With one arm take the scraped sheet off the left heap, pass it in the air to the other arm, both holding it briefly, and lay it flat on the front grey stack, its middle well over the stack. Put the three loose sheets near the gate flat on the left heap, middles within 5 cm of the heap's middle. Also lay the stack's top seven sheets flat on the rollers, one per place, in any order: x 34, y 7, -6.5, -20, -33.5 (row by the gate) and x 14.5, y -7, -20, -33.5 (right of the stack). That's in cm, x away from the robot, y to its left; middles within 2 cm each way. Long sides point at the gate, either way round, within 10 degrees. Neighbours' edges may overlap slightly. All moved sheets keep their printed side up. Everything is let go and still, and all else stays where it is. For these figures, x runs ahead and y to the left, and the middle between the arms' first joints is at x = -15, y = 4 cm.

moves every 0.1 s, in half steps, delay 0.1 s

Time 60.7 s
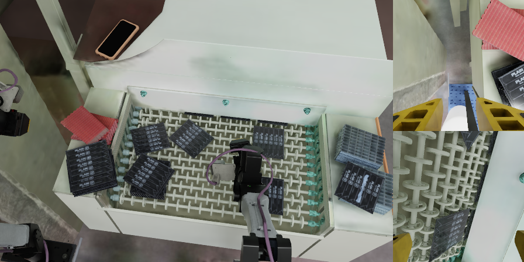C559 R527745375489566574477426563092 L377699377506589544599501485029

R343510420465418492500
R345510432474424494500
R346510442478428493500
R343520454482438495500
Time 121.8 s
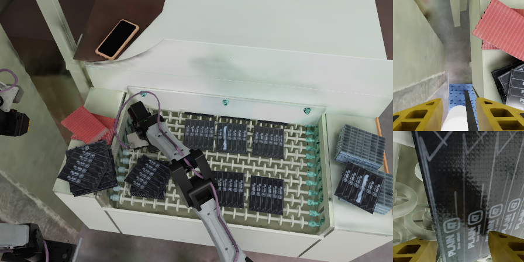C559 R464773408503592538473464589045 L377699377506589544599501485029

R495512516
R495512516
R495512516
R495512516
R493512516
R493512516
R497506510
R498500502
R498492504514498507460
R498486506525498510460
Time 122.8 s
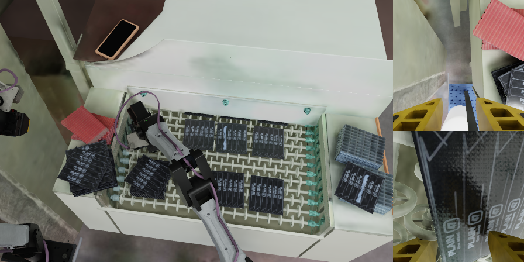C559 R465772408504591541473462588038 L377699377506589544599501485029

R496476502531496514470
R500500500500500500480
R500500500500500500483
R500506500490500497485
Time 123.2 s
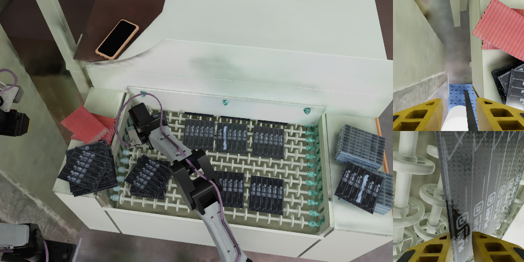C559 R465765415505584555477448582013 L377699377506589544599501485029

R505528478488498497488
R502522464494492504489
R499514452503488510489
R498502442509484515489
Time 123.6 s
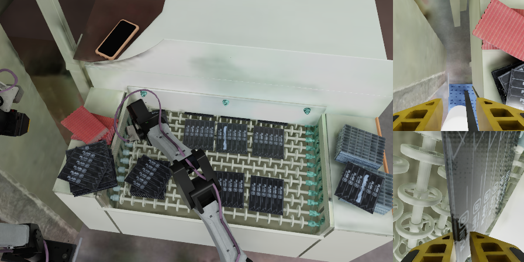C559 R465765415504581558478444580012 L377699377506589544599501485029

R494488438511480515490
R485458455515482515490
R476430469519482515490
R473402480521484513491
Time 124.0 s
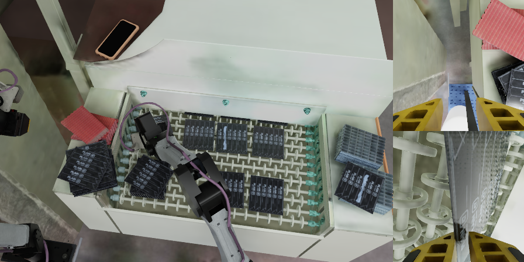C559 R469764409499575566480435574009 L377699377506589544599501485029

R471380486523484513492
R473396490519486511493
R475420492515488511495
R478438495511490511500
